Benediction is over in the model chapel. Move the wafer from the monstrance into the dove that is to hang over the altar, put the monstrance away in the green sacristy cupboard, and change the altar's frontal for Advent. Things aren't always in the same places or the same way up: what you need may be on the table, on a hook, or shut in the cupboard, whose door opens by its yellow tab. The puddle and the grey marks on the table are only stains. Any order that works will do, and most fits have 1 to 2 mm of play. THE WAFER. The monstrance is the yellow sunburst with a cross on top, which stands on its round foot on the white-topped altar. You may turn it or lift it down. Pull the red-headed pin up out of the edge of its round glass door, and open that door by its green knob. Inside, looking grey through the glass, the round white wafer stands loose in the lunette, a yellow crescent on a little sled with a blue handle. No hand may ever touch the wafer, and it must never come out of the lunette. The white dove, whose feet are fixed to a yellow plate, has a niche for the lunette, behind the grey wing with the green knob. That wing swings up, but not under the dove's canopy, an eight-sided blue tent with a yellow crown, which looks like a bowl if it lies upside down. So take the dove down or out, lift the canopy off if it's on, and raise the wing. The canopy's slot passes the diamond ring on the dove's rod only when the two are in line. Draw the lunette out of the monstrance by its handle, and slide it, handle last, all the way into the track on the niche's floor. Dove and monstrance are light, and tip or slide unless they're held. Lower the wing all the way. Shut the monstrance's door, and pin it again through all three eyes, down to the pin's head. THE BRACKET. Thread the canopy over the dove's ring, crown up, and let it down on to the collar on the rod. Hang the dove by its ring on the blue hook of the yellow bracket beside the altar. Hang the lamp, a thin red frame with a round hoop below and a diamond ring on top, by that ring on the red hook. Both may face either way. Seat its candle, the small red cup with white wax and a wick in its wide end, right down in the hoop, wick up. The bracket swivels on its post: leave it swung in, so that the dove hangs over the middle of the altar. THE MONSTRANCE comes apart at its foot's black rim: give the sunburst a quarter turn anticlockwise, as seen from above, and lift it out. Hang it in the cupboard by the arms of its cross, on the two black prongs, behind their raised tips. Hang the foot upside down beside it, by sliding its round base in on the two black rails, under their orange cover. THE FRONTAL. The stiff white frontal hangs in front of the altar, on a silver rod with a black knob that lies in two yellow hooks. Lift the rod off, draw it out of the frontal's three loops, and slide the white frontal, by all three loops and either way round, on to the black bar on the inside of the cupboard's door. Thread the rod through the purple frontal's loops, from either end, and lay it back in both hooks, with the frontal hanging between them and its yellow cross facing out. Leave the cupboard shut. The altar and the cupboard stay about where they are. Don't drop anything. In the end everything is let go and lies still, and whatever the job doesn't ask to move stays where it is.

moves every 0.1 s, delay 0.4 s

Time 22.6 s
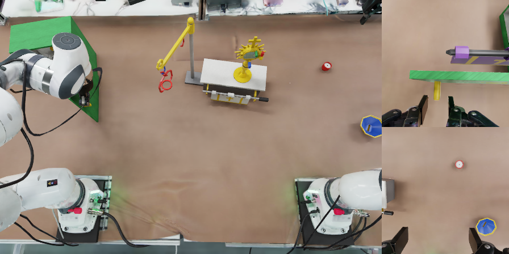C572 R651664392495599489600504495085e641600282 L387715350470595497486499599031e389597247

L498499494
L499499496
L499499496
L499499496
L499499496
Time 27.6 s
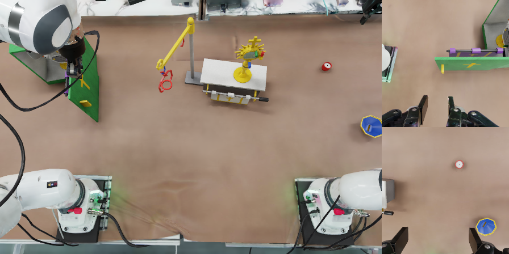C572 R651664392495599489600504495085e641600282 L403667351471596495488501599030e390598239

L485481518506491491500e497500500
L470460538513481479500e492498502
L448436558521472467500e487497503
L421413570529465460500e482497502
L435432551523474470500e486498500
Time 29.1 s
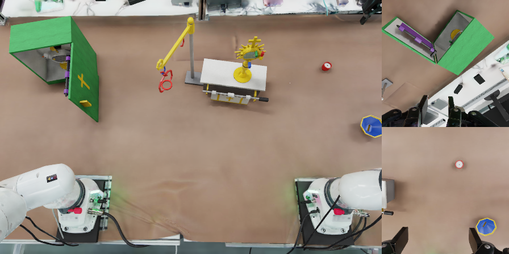C572 R651664392495599489600504495085e641600282 L351619378519587546425482564030e382597240

L503498506503499498500
L503498506503499498500
L503498506503499498500
L503498506503499498500
L503498505503499498500
L502500504
L502501502
L501502501
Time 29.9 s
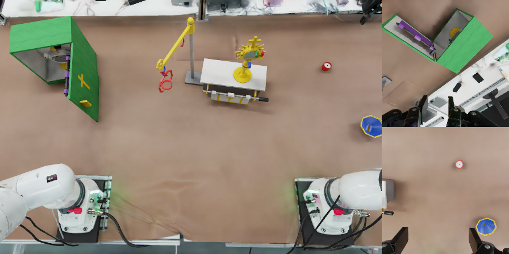C572 R651664392495599489600504495085e641600282 L351618378519587546425482563030e382597240

L501502501
L501502501
L501502501
L501503501
L501503501
L501503500
L501503500
L500503500
L501506501500500498500e499500499
L502515504498499496500e500499503
L503528507496497492500e500498509
L504545511492494487500e500497516
L504561515489491481500e500496524
L504575517487488477500e499496531
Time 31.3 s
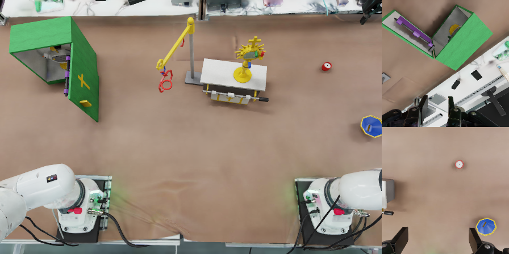C572 R651664392495599489600504495085e641600282 L352617380520585548424482562030e382597241

L503585517484485472500e497496537
L502593515482481468500e493497541
L501597512481478463500e488498544
L500599509479474459500e482500545
L499598505478471456500e475502545
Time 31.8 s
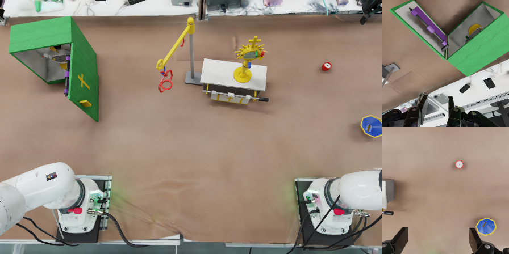C572 R651664392495599489600504495085e641600282 L355634384534584541418506556030e381596248

L497595502478468453500e468505543
L495590499477465450500e462508540
L492584497477463448500e456511535
L489578494477461446500e451514530
L485570492478459445500e447516523
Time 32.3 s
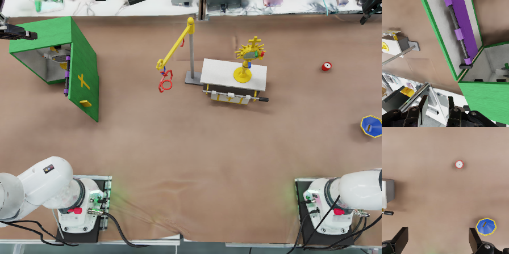C572 R651664392495599489600504495085e641600282 L356667389561571536421554527030e376595263

L482562489479458443500e443519514
L480555486481458443500e440521505
L478550484482459444500e440523498
L479545482484460445500e442525492
L479541481486462446500e445526486
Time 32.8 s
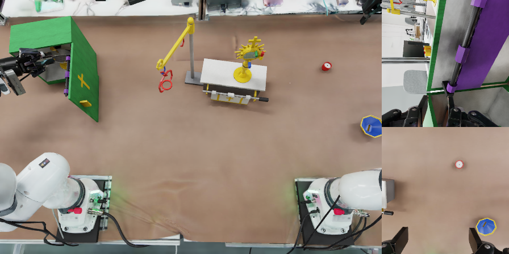C572 R651664392495599489600504495085e641600282 L352700390575530558482595474030e357600278

L481537478488464448500e448526481
L483533476489467451500e452526476
L486527475492469454500e457525472
L489522475494472458500e463524470
L493518476495475463500e469522470
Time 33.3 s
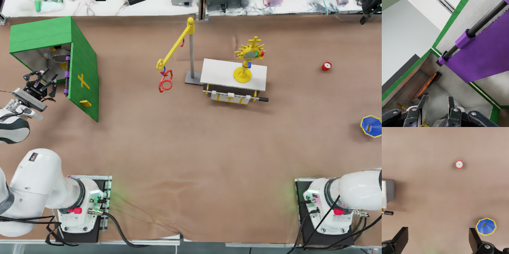C572 R651664392495599489600504495085e641600282 L342719385544501590563571468030e335609277

L496514478496479468500e474519472
L499509481498483474500e480515474
L502506483499487480500e486511479
L504503487499492486500e492507485
L506500491500495492500e497503490
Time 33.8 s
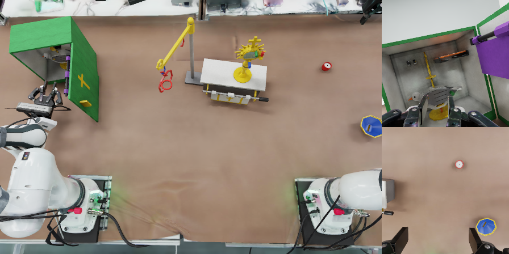C572 R651664392495599489600504495085e641600282 L335729379508497600596526493030e321618270

L507497493500498496500
L508496494
L508495495
L508495495
L508496494
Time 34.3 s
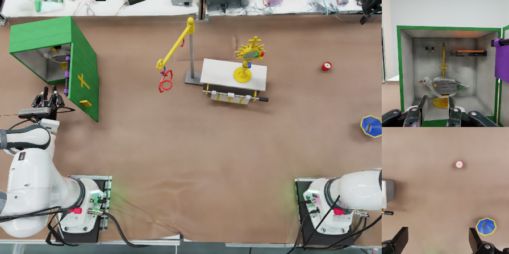C572 R651664392495599489600504495085e641600282 L333733375491500600600501509030e315623263

L508496494
L508496494
L508496494
L508496494
L508496494
L507496494
L504496495
L501497497
L499497498
L499497499
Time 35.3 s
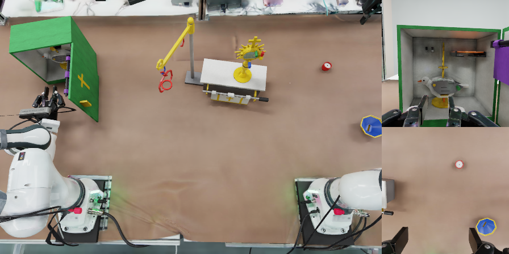C572 R651664392495599489600504495085e641600282 L334733374491500600600499509030e314623263

L499497500
L500497500
L500498500
L500498499
L499498499
L499498499
L499498500
L499498500
L498498514
L496498529
L495498544e486518510
L497500542500501503500e482523506
L497503548
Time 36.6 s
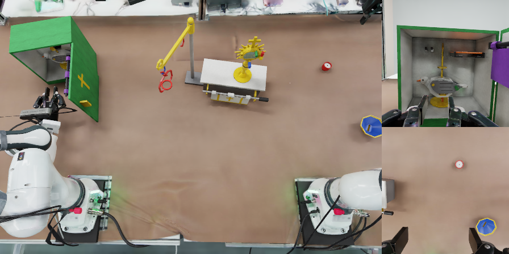C572 R651664392495599489600504495085e641600282 L335732374490500600599498510030e314623262

L495507550
L494509555e472541514
L496510547e474539510
L496509546499501501494
L495510541499501501494
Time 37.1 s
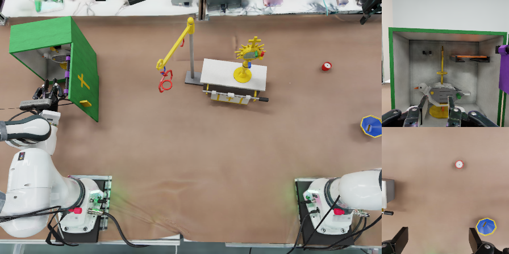C572 R651664392495599489600504495085e641600282 L334729384489499599599499511030e313625264

L495510538499501501494e481535511
L497510536e483533510
L498509529
L498510525
L499511522
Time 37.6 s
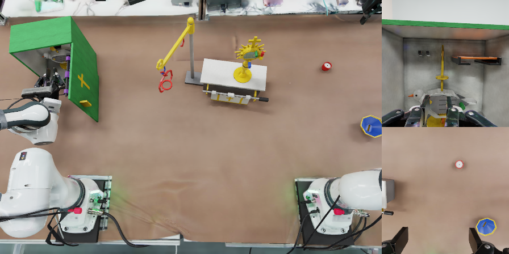C572 R651664392495599489600504495085e641600282 L332729398489499599599499511024e308633267

L499510521e489524506
L500510520e489524505
L499509520
L498510519
L498510518
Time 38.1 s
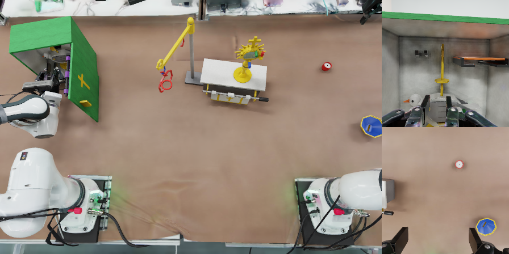C572 R651664392495599489600504495085e641600282 L331729404489499599599499510024e305638269

L499510515
L501510513e493517505
L501510511e494516504
L501510510
L500510509
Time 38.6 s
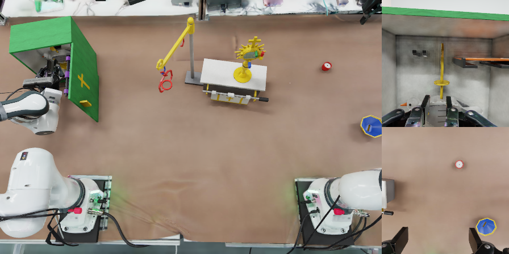C572 R651664392495599489600504495085e641600282 L331729408490498599599499510024e303642270

L500510508
L499509508
L499508507
L500507506
L501506506
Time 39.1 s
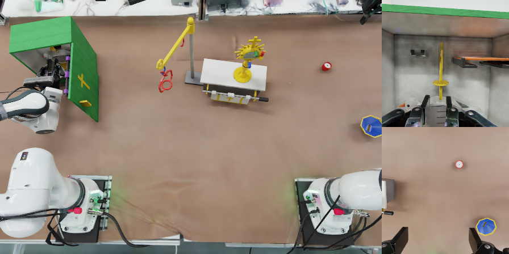C572 R651664392495599489600504495085e641600282 L331730409490499599599499510024e303643270

L501506505
L501506505
L501506505
L501506505
L501506505
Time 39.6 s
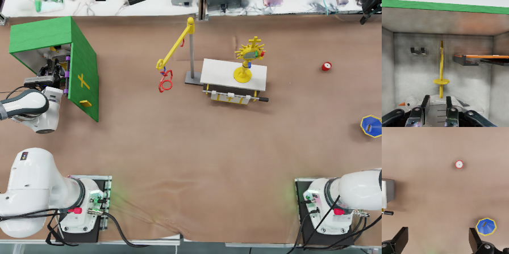C572 R651664392495599489600504495085e641600282 L331731410490499599599499510024e302645270

L501505505
L501504504
L500502503
hold
hold
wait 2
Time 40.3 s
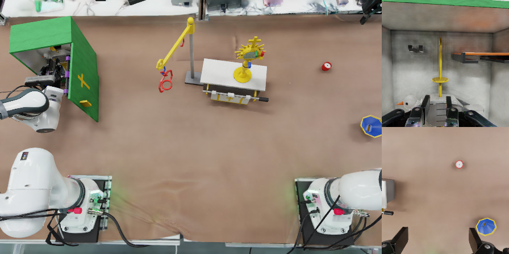C572 R651664392495599489600504495085e641600282 L331732411490500600600500510024e301646270

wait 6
L499500506
L499499514
L498498522
L499498528
L500499524e499511514
L500499522e498513512
L499500520
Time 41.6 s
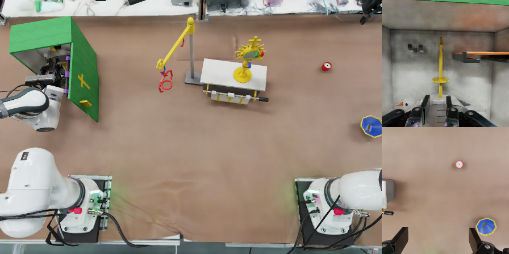C572 R651664392495599489600504495085e641600282 L331732412490500600600500510024e301647271

L498500515
L498500515
L499500515
L500500515
L500500515
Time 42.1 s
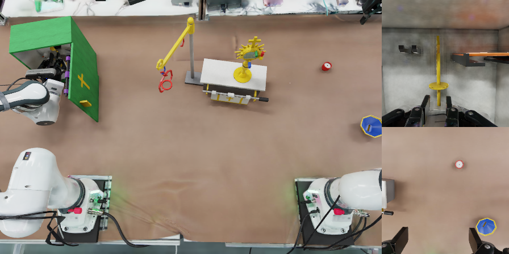C572 R651664392495599489600504495085e641600282 L330731420491500600600502509024e302647276

L500500515e496516505
L500500515e495517504
L499500513
L499501510
L499501507
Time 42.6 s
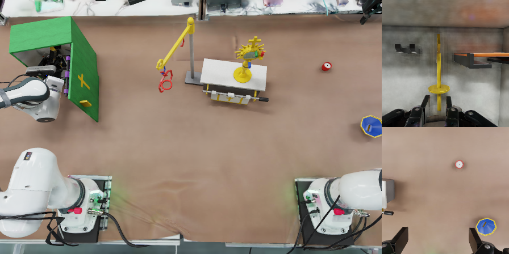C572 R651664392495599489600504495085e641600282 L330731423491500600600502509024e302649279

L500501505
L501500505
L501500504
L501500504
L500500504
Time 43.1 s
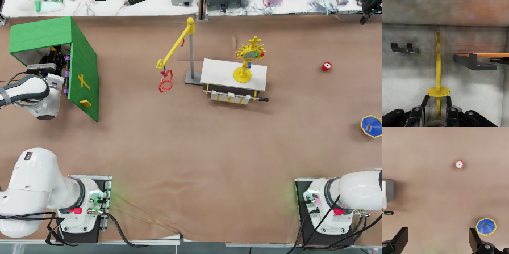C572 R651664392495599489600504495085e641600282 L330731426491500600600501509024e302651280

L500500504
L500500504
L501500504
L501500504
L500500504
L500500504
L500500503
L500499503
L500499503
L500499503
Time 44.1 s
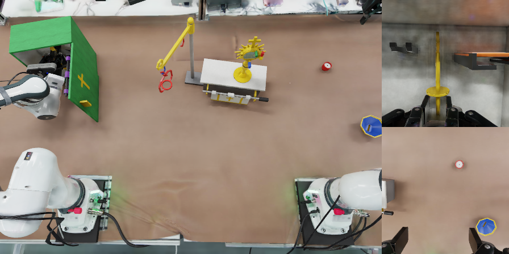C572 R651664392495599489600504495085e641600282 L330731426491500600600501509024e302652280

L500499503
L500500502
L500500502
hold
hold
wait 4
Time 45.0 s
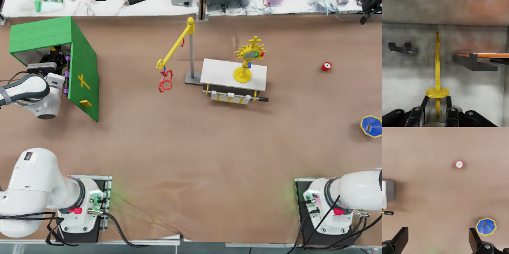C572 R651664392495599489600504495085e641600282 L330731427491500600600501509024e301652280

hold
hold
L500499499500499500476
L500499499500499500476
L500499499501500500476
L500499499501500500492
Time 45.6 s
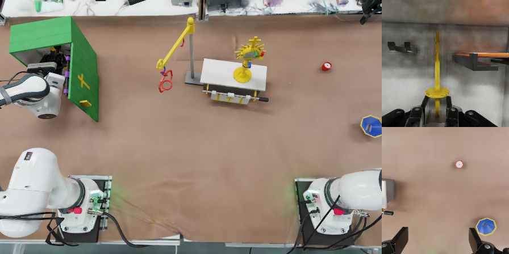C572 R651664392495599489600504495085e641600282 L330731427491500600600500509024e301653280

L500499499501500500494
L500499499501500500494
L500499499501500500494
hold
hold
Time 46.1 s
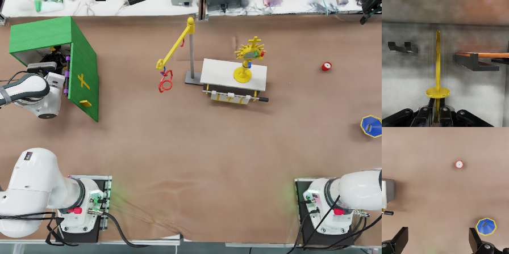C572 R651664392495599489600504495085e641600282 L330731427490500599599500510006e301653280

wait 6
L501496499
L501494499
L501492496
L501490493
L502490488
L504490482
L505490479
L506489476
L507489474
L507489473
L509489470
L509489468e502482476
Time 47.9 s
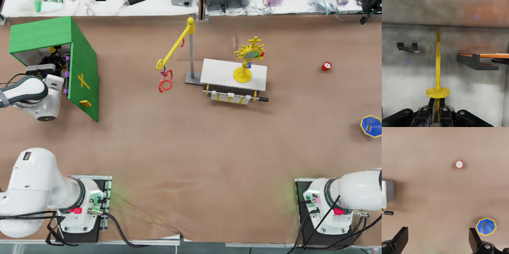C572 R651664392495599489600504495085e641600282 L329731423489501599599499511006e300653276

L510489466e503480476
L509489465
L509489464
L510490464
L510490464500502503494
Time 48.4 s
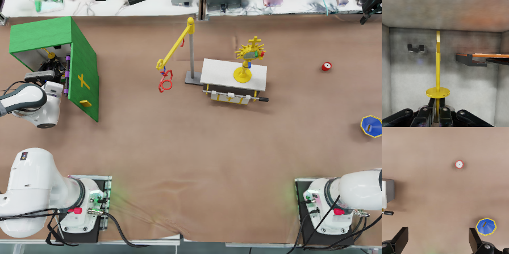C572 R651664392495599489600504495085e641600282 L330731415489500599599498511006e299653269

L510490464500502503494
L510491464500502503494
L510492463499502502494
L508493472
L507492473
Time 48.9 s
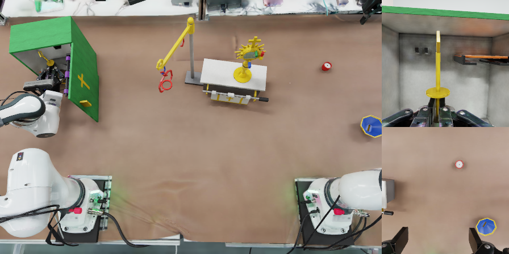C572 R651664392495599489600504495085e641600282 L331730404488499599599498512006e298652259

L506491476500502502494
L506490477500502502494
L506491481
L505491483
L505491484
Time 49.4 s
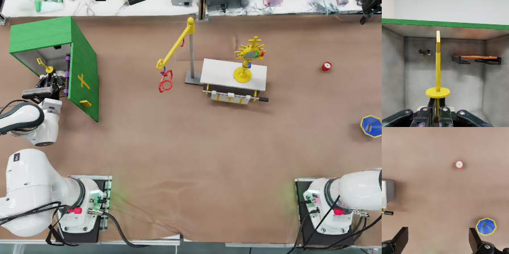C572 R651664392495599489600504495085e641600282 L333730395488500599599498512006e299650252

L505491484
L505491484
L505491483
L505492484
L505493486
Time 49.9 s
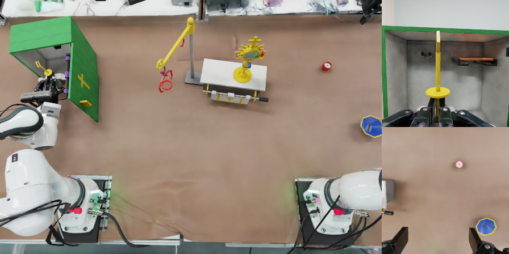C572 R651664392495599489600504495085e641600282 L333728391488499599599499512006e300648248

L505495489
L505495492
L505496493
L505496494
L505496493
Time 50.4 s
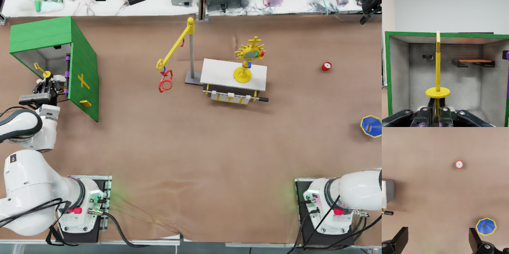C572 R651664392495599489600504495085e641600282 L333727388488499599599500512006e301646245

L505496493
L505496493
L505496493
L505496493
L503497494
L500498495
L497500496
L496501498
L495501499
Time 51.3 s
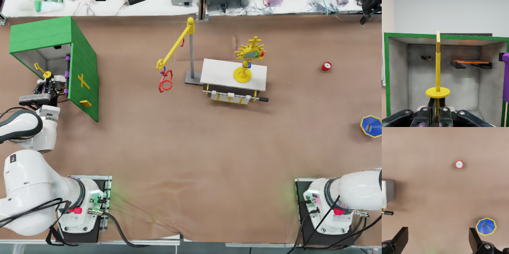C572 R651664392495599489600504495085e641600282 L334726387489499599599499511006e302645245

L495501500
L495501500
L495501500
L495501500
L495501500
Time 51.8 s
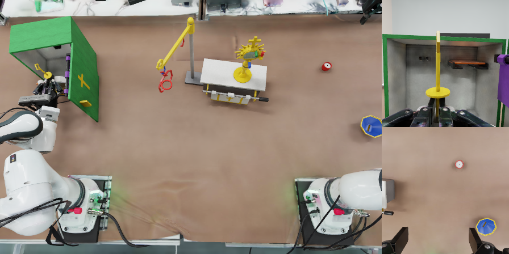C572 R651664392495599489600504495085e641600282 L335725386490499600600499510006e303641245

L496501500
L497501501
L498501501
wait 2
L501500502
L501500502
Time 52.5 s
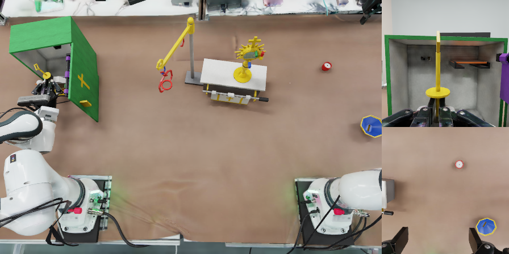C572 R651664392495599489600504495085e641600282 L334725385490499599599500510006e304640246

L501500502
L501500502
L501500502
L501501502
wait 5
L494480502499499503494
L489459503499498507494
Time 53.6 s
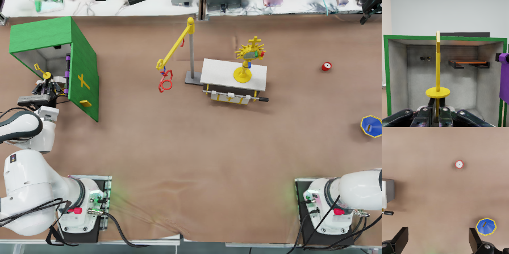C572 R651664392495599489600504495085e641600282 L334725385490499600600500510006e305638246

L486444502498498509494
L487441497495498511494
L493447490493500511494
L498453487493500510494
L502455486494502509494e540470463
L504454487495502508494e535482461
L510449486496504507494
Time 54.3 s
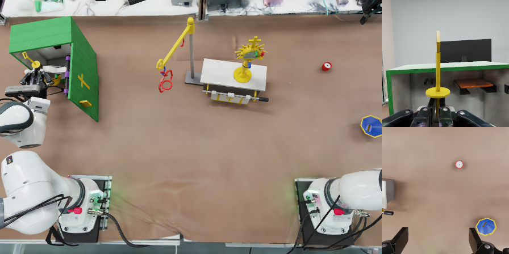C572 R651664392495599489600504495085e641600282 L331708389489496599599507511006e311631241

L514443485497505506494
L525439481498509505494
L533435478500511504494
L541435475501514503494
L546436473503515502494
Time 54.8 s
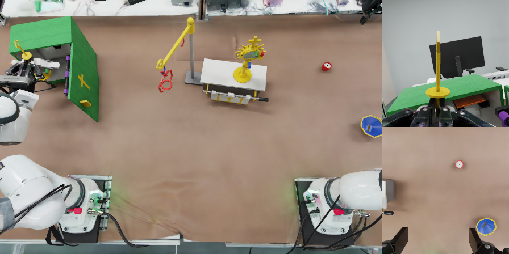C572 R651664392495599489600504495085e641600282 L336690386496502600598520503006e325619230

L544444473504515500494
L540451475504514499494
L538457476504513499494
L526466483504510499494
L528470484504511499494
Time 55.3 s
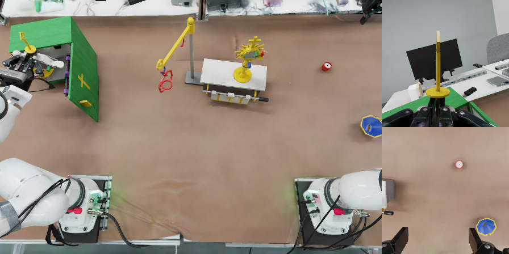C572 R651664392495599489600504495085e641600282 L353674381515508599595526484006e330621218

L531473484504512499494
L538474482503514499494
L528475485504511499494
L529478484504512499494
L531481484503512499494
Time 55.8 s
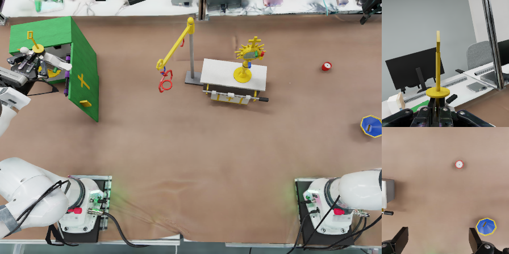C572 R651664392495599489600504495085e641600282 L368666375529508595592526470006e325630214

L537484482503514499494
L529483485503512499494
L530487485503512498494
L530492486502513498494
L534497485502514498494
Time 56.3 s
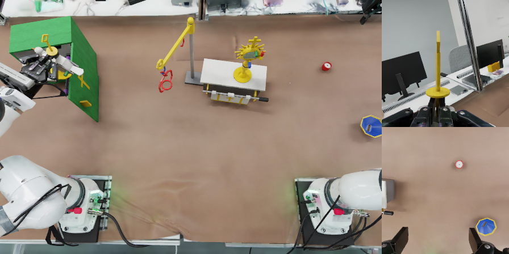C572 R651664392495599489600504495085e641600282 L382665371543509590586526456006e318635217

L525496488502511497494
L526498488501511496494
L526501487501511496494
L530505486500512496494
L523502488501510496494
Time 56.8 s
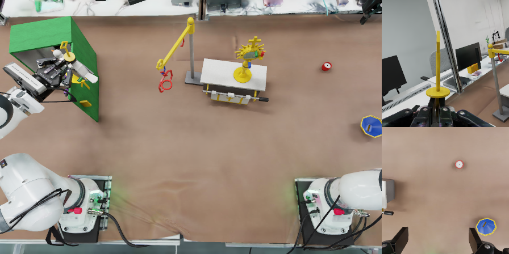C572 R651664392495599489600504495085e641600282 L397667366557511581577527442006e312638224

L525503487500510495494e477533524
L526504487500510495494
L528506486500511495494
L523501488500509495494
L521498488500508494494
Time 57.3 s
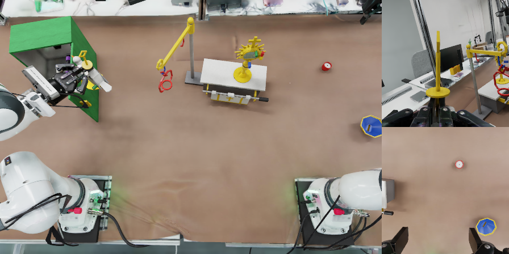C572 R651664392495599489600504495085e641600282 L410673362568513572569523431006e306641234

L517496489500507494494
L514495491501506495494
L512495492502505495494
L509494493502505496494
L507492494503504496494
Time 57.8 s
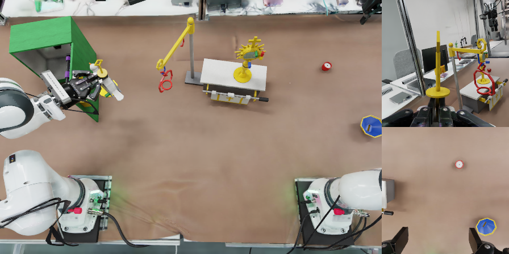C572 R651664392495599489600504495085e641600282 L421680358576514563561517423006e302645244

L506491495503503496494
L505491496503503496494
L505491496503503496494
L505491496503503495494
L504489497504503496494
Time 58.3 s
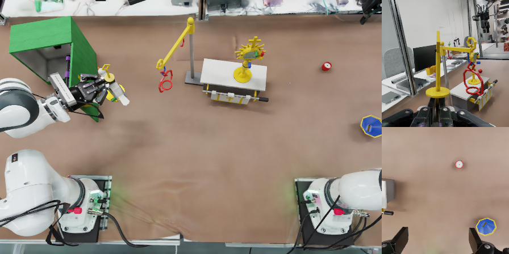C572 R651664392495599489600504495085e641600282 L426683355580514559557513419006e300647250

L502487498504502496494
L500486500504501496494
L498486500504501496494
L497486501504500496494
L497486501504500496494
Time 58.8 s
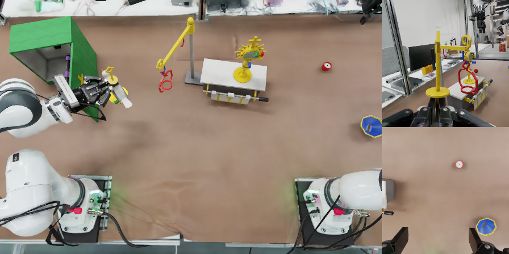C572 R651664392495599489600504495085e641600282 L428685354581515556555511417006e300648252

L497486501505500496494
L497486501505500497494
L497486501505500497494
L497486501505500497494
L497486501504500496494
L497486501504500496494
L497486501504500496494
L497488501504500497494
L497489500503500497494
L497490500503500498494
L497491500503500498494
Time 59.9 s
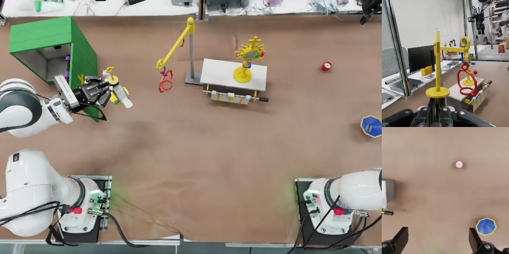C572 R651664392495599489600504495085e641600282 L429684354582513556555512417006e299649252

L497491500503500498494
L497491500503500498494
L497491500503500498494
L497491500503500498494
L497491500502500498494
L497493500
L497497500
L497500500
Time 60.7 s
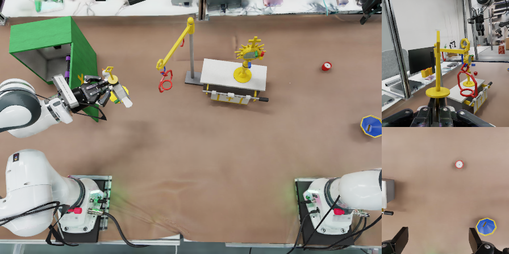C572 R651664392495599489600504495085e641600282 L429683354582512556555513417006e299650252

L497502500
L497502500
L497502500
L497501500
L498501500
